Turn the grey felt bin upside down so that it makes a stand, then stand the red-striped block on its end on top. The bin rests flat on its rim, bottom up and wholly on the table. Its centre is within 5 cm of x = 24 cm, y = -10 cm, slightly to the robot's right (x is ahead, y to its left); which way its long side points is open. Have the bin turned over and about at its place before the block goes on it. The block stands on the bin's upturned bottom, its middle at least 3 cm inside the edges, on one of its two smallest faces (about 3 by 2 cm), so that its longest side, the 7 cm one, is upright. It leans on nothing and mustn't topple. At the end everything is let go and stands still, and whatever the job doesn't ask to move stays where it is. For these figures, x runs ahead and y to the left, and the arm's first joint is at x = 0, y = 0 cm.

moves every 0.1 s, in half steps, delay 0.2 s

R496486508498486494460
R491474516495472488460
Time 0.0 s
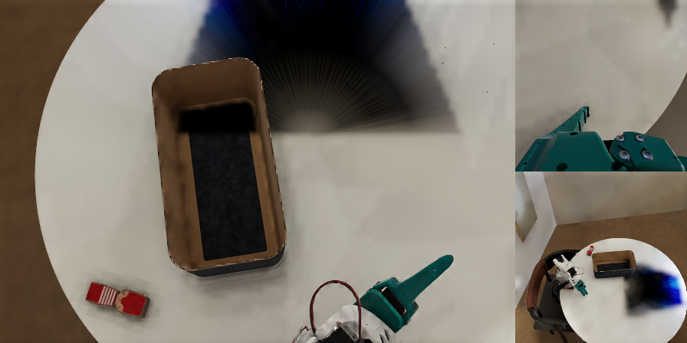C571 R528684275543582539433557453115

R489468520495466486460
R489466518497468486460
R489466518497468486471
R487468519497466484484
R485470519497466484495
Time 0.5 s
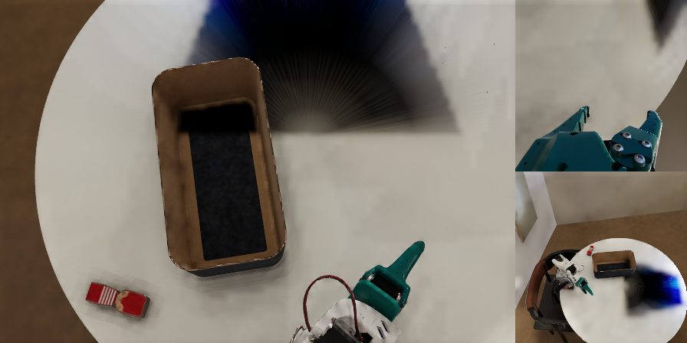C571 R526677278541579545454560435055

R485472517497468486500
R485474515497468486500
R485476515497468484500
R483478517499468484500
R483480515499468484500
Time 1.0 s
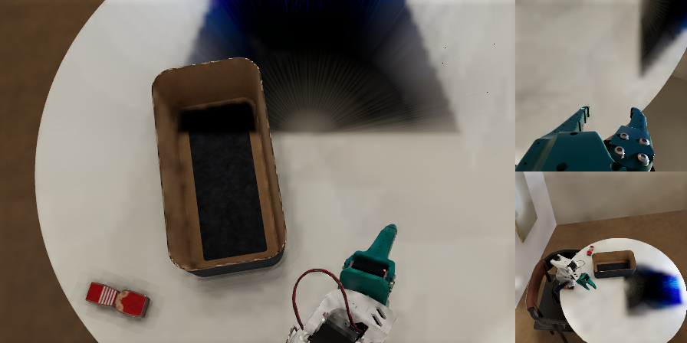C571 R522671283537576553485561422045

R483482515499468482500
R481484515499468484500
R481486515499468484500
R481488515499468482500
R479488513501468482500
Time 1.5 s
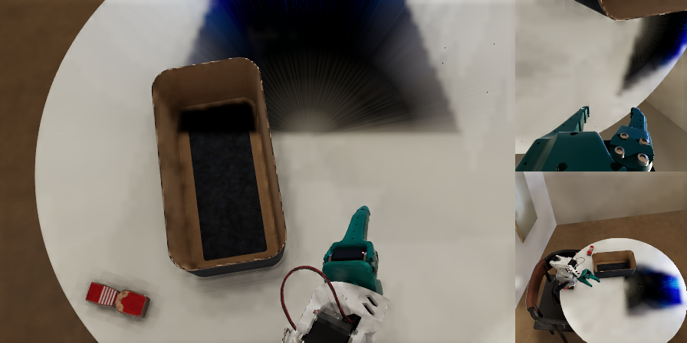C571 R518667287530573561519558421045

R479488513501468482500
R479490513503468482500
R479492513503470482500
R479494513503470482500
R477496511503468482500
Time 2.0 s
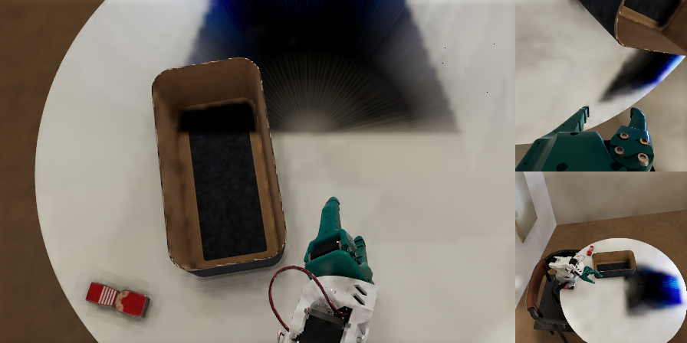C571 R512665290523570567551550430045

R477498511503468482500
R478498509505470482500
R476500507503470482500
R476500509505468482500
R476500507505468482500
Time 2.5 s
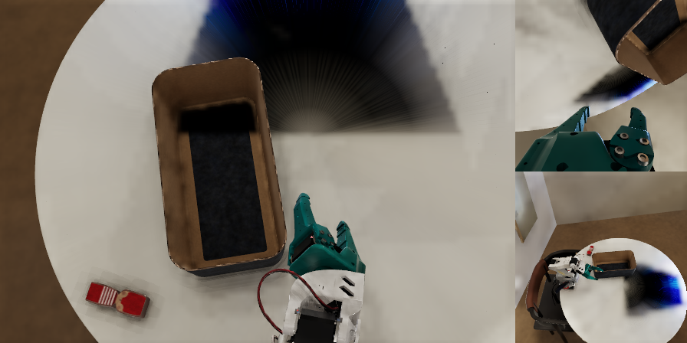C571 R506664293513566574579539452045

R474500507505468482500
R474498507507470482500
R474500505507470482500
R476500503507472482500
R480500503507476486500
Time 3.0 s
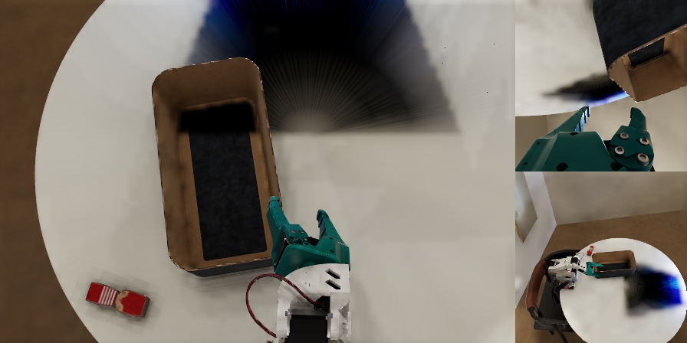C571 R500664295503562578594525476045

R482500501505482488500
R484500501504482490500
R484498501506482490500
R484500501506484490500
R486500499504486492500
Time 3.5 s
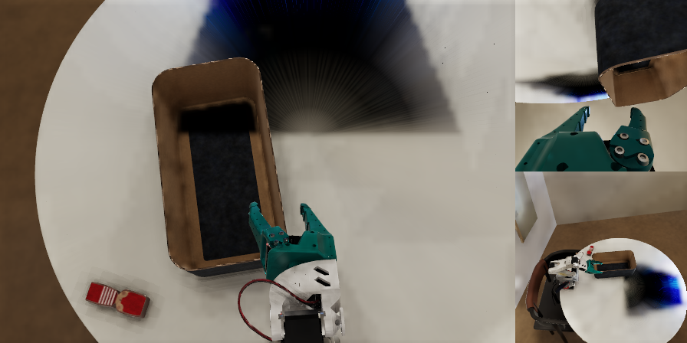C571 R496664296495559581599513497045

R492500500502494496500
hold
hold
hold
R498516500
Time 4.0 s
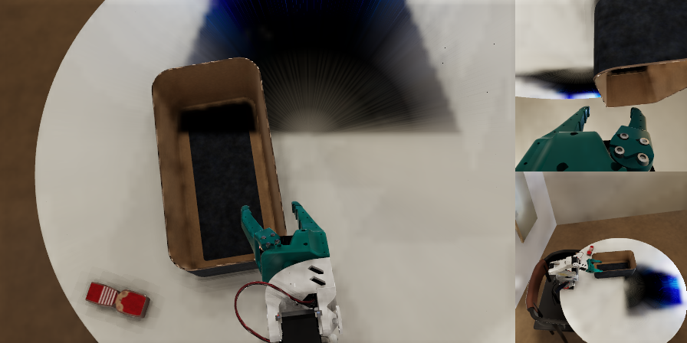C571 R494664296491558581600509505045

R498530500
R498532500
R500516500
R500512500
R498514500502500500500
R498516500
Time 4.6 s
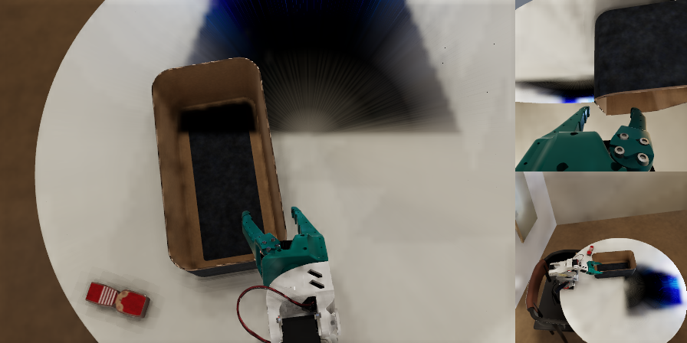C571 R493669296491558581600509505045

R500514500
R500514500
R498512502
R500510502
R500506500500500500460
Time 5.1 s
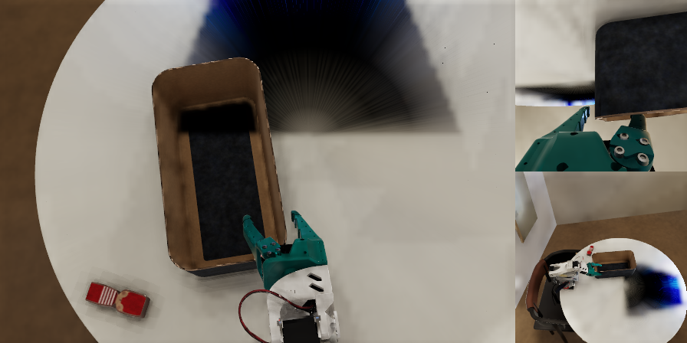C571 R493673296491557581599509505045

R500502500500500500460
R500498500500500500469
R500498500500500500488
hold
hold
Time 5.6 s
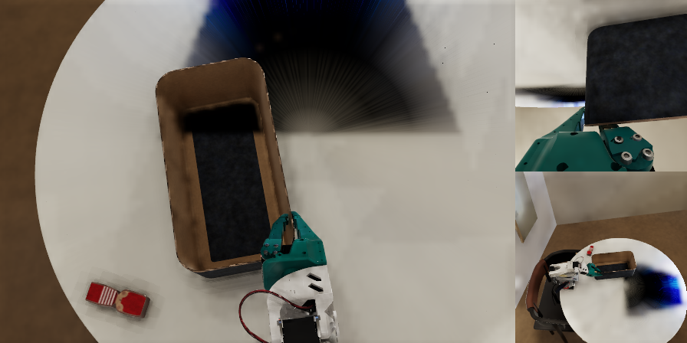C571 R493674296490557581599508506003

hold
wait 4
R504474510512506507498
R509446520524512511498
R515446531529516515498
R518456535533520516499
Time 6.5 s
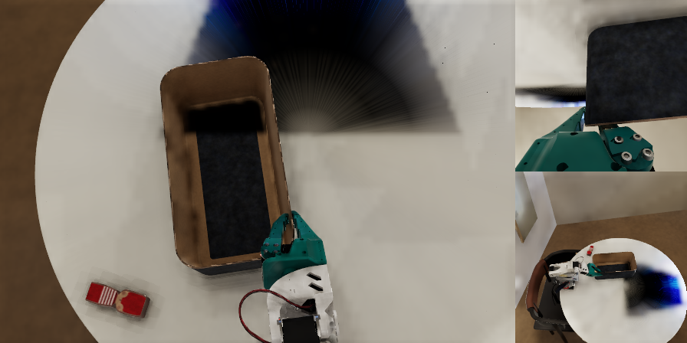C571 R493673296491556582599510505003

R522466533531520515499
R524472533529520517499
R527476531527518517499
R527472529529518515499
R525474527527516513499
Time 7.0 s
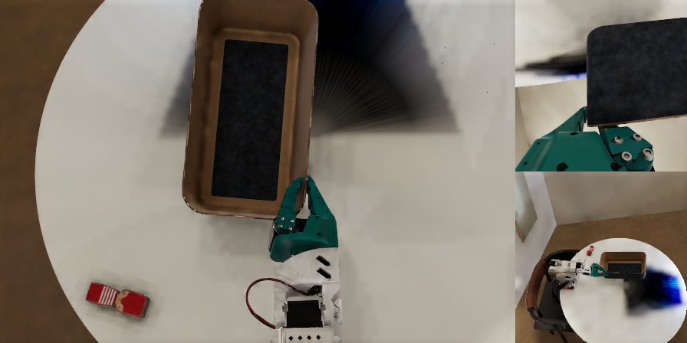C571 R498665305499533594597524493002

R523476525526512511499
R521472521524510509499
R511474513518506505499
R510478510516504505499
R511478513518506505499
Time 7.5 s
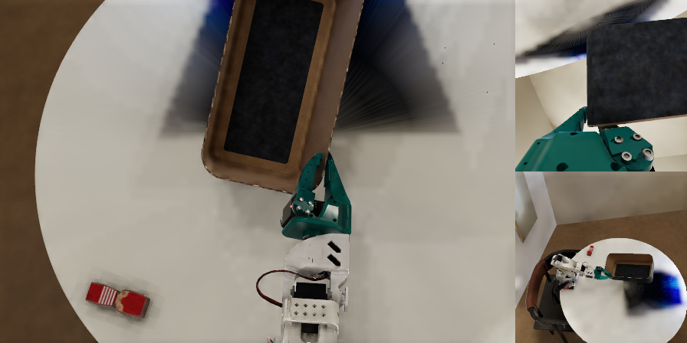C571 R503662311507518598593535487002

R515476513518506505499
R514476511516506505499
R514476511516506505499
R513476513518506505499
R510480508516504503499
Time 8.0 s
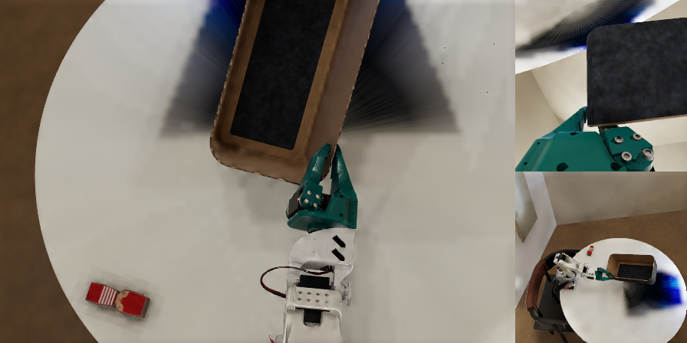C571 R506661313511511599591540486002

R504482504510502500499
R504484504508502502499
R504484504508502502499
R504482502508502500499
R504486502508502500499
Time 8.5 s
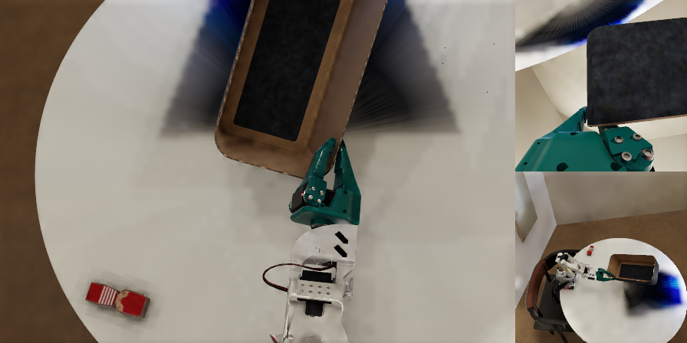C571 R507660314512507599590542486002

R502488502508500500499
R502490502
hold
hold
hold
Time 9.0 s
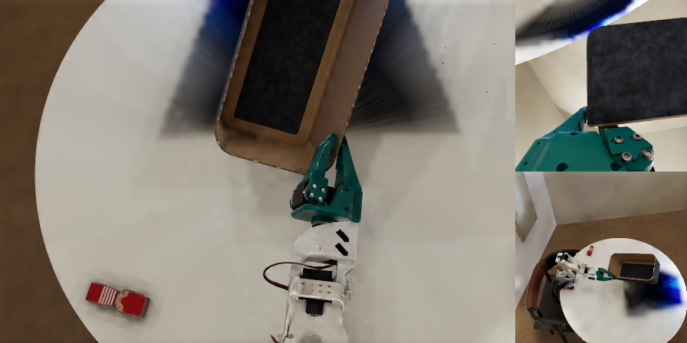C571 R507658315513503599590543487002

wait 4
R500500500504500536499
R500500500509498570499
R498500500512498587499
R498498500514498595499
R496498500514496595499
R496500500514496595499
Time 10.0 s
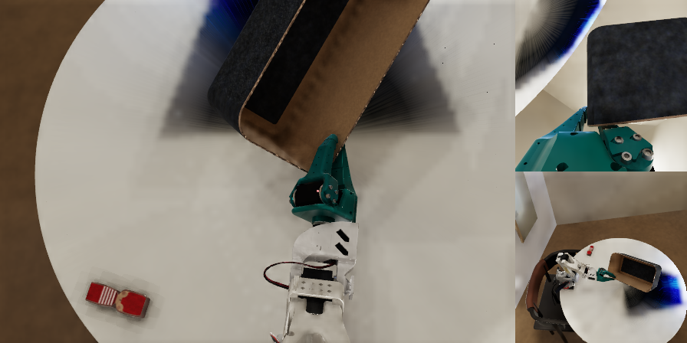C571 R508658315513504599553584489002

R496500500512496595499
R496502500512496595499
R494500500512496595499
R494500500512496595499
R494498500512496595499
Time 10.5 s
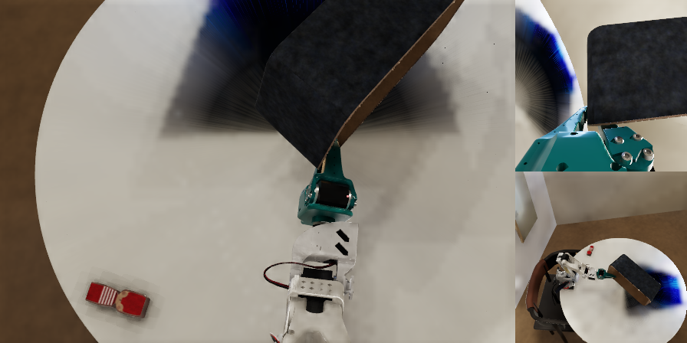C571 R509658315513504599453588503002

R494496500511496597499
R492496500510496589499
R494496500510496581499
R509504512510504553499
R523512525505508526499
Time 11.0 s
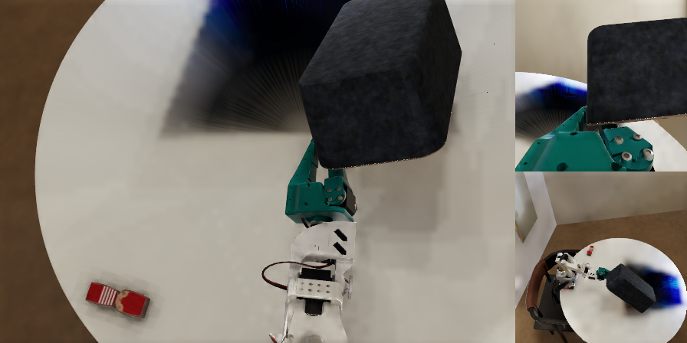C571 R509659314511505599402518510002

R515508519503506512499
R515510513504506506499
R517514515504506508499
R519514513502506508499
R514514511500504506499
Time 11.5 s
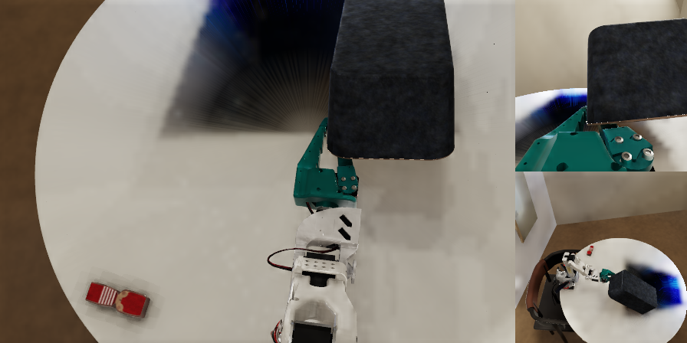C571 R512661319515503599401502515002

R510514508498504504499
R510514506498502504499
R510516506498504504499
R510518504498502504499
R508518504496502504499
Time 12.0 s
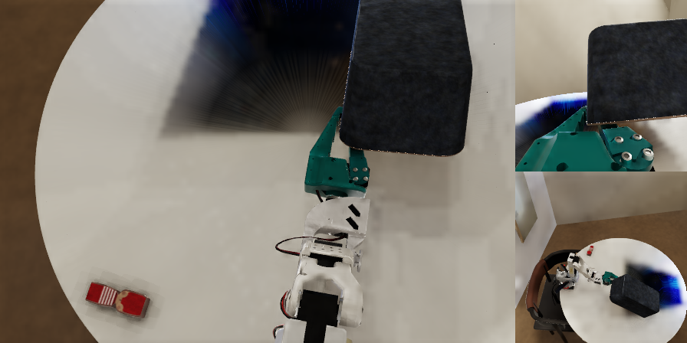C571 R516663323519500598402496519002

R506516502494502504499
R502514498494500502499
R500514498494500500499
R500514498492500500499
R500514496492500500499
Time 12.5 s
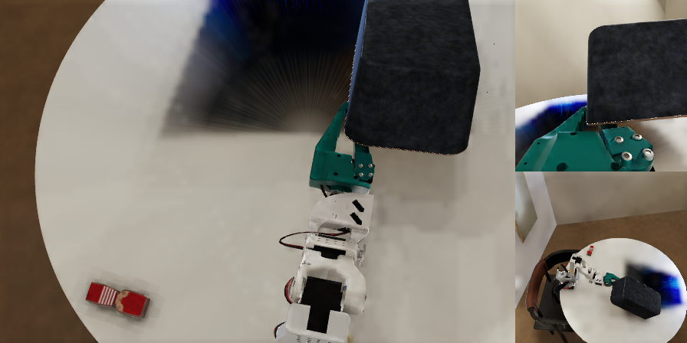C571 R517663324521499598402494520002

R500512496494500500499
R500510496
R500508498
R500506498
R500506498
R500506500
R500504500
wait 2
R500502500500500510499
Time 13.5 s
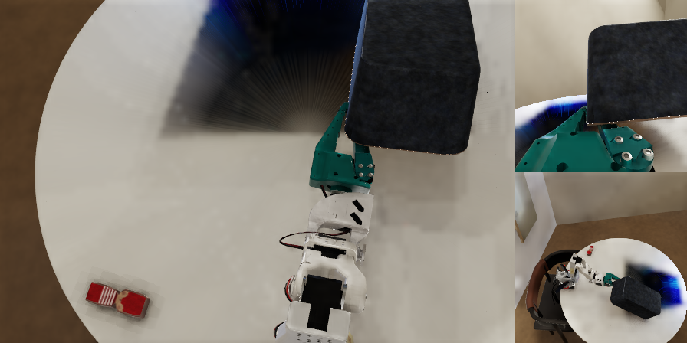C571 R517663324521499598402494520002

R500502500503500520499
R498500500503500514499
R496502500
R496502500
R496500502
R496502500
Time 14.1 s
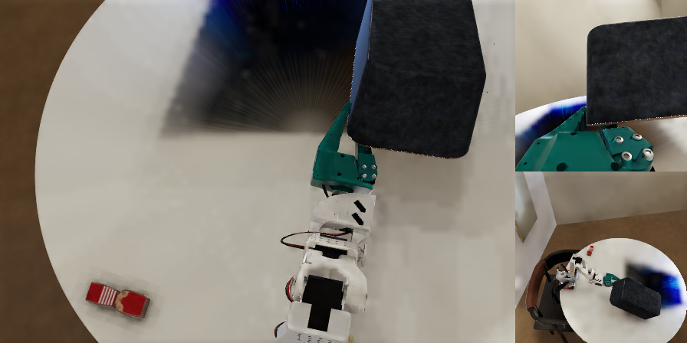C571 R518663323522498598403487521002

R496502500
hold
R498500500500500500533
R498500500500500500533
R500494502502500500524
R500492502502500498507
R500494502
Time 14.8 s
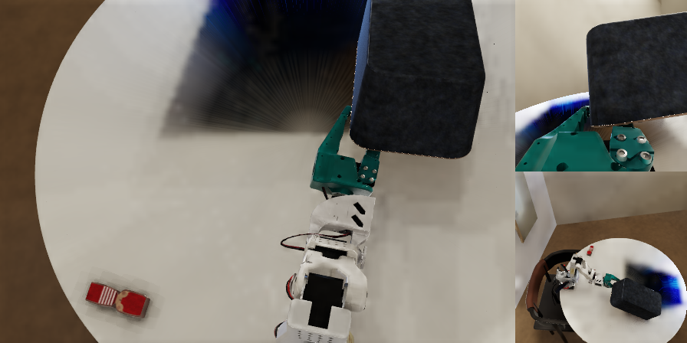C571 R518665323522501598403486522030

R500494500
R500494500
R498524490494500492500
R495554476485500483500
R495552478483500487500
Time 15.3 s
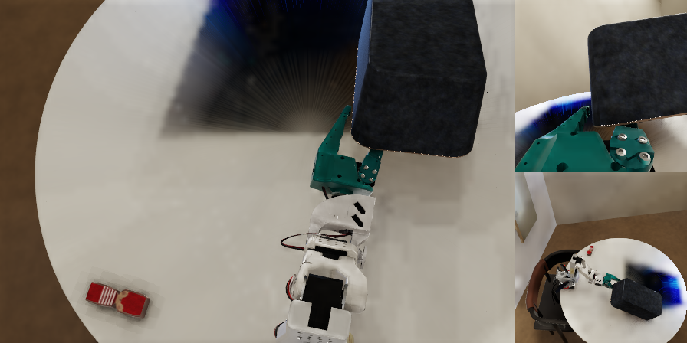C571 R518665323522501598403487521033

R495548478484500495500
R493558474482498497500
R493550478482500499500
R495546476482500501500
R493552472476500501500
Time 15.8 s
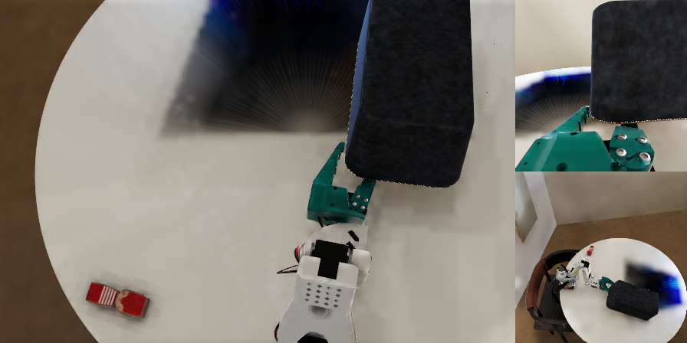C571 R516679317521514597403496522033

R495540478480498501500
R495526480486498499500
R493526474482498499500
R493526474480498499500
R497514484490500500500
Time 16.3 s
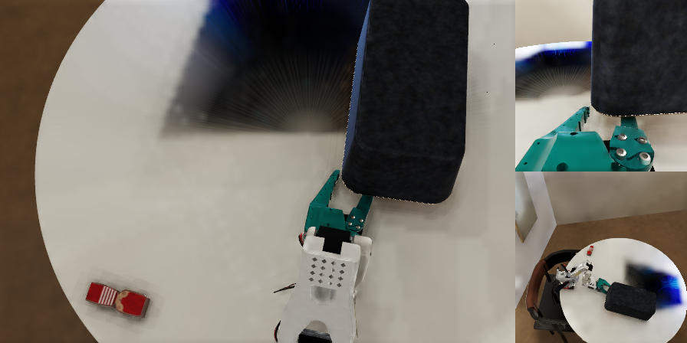C571 R515689311521530593402499522033

R497506484490500502500
R495502482488500501500
R497500484490500502500
R497500484490500502500
R497500486490500502500
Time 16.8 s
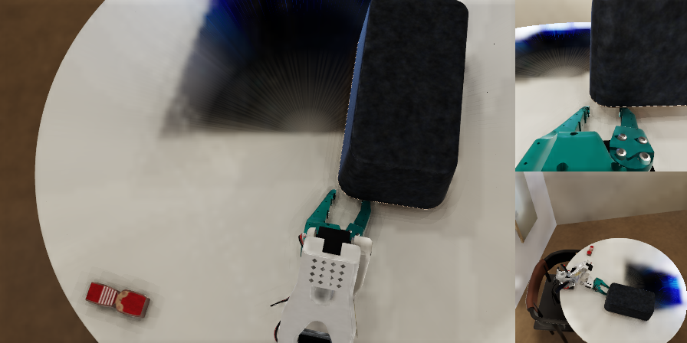C571 R514691306520540589402500522033

R497502484490500502500
R497502484488500501500
R496502490492500500500
R498502496
R498504496
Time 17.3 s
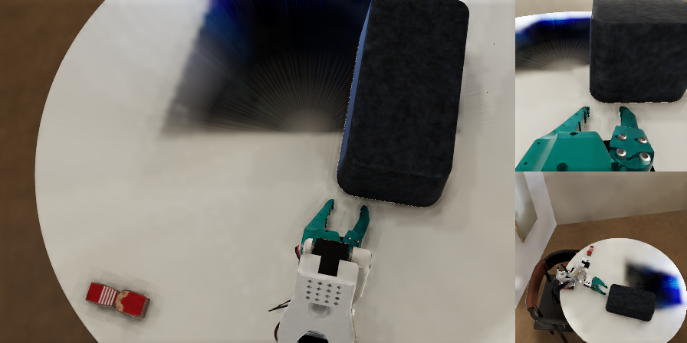C571 R513691303519546587402500522033

R498504496
R498504496
R498504496
hold
hold
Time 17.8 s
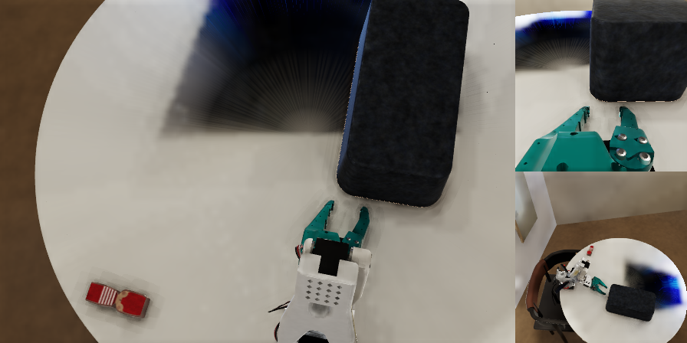C571 R513691303519547586402500521033

hold
hold
hold
R498490490484500503500
R497482482468500504500
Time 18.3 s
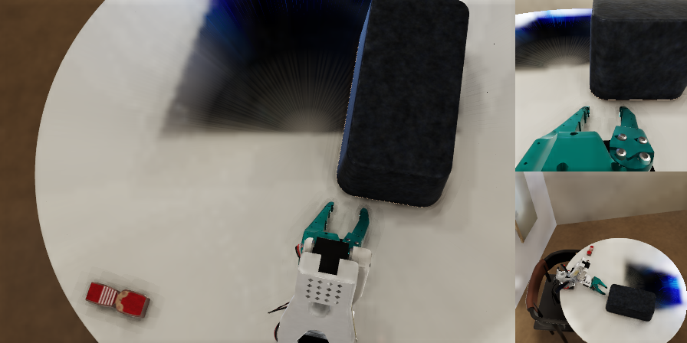C571 R513691303519547586402501521033

R503474486468498500500
R504476490476498497500
R508468490476496495500
R516456497470494491540
R522442505472492489540
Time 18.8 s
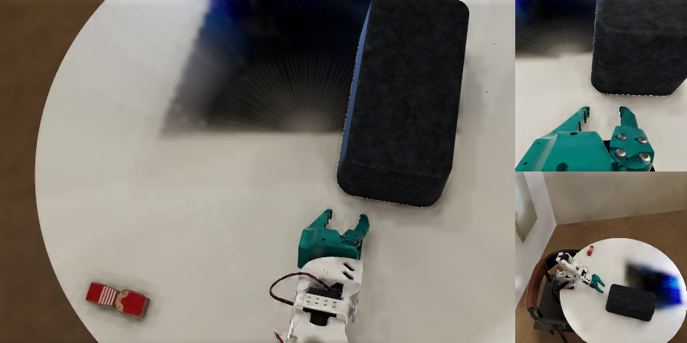C571 R512688299516568571402505517033

R524440503472490489531
R526440503474490491512
R518464503481472479500
R508488502490452467500
R504496500490444463500
